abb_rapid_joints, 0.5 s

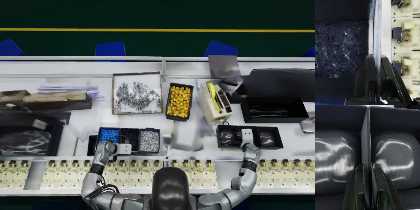R joints -50 -66 23 51 42 36 36, 346 -407 136, 63 -5 -78, 0 -100 7, 7. L joints -32 78 -24 5 -14 3 -73, 258 223 126, 10 -45 -89, -99 0 -11, 3. Camera 17 56 1131, 47 0 -88, 3 -100 1
T_ROB_R: MoveAbsJ [-50.3,-65.8,22.9,51.1,42.1,36.3,35.9], vmax, fine, tool0;
T_ROB_R: g_MoveTo 6.7;
T_ROB_L: MoveAbsJ [-32.3,77.6,-23.7,4.8,-14.1,2.7,-73.1], vmax, fine, tool0;
T_ROB_L: g_MoveTo 3.5;

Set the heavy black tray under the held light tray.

T_ROB_R: g_MoveTo 0.0;
T_ROB_L: MoveAbsJ [-52.9,58.4,-38.8,-13.8,-6.2,41.4,-67.9], vmax, fine, tool0;
T_ROB_L: g_MoveTo 0.0;
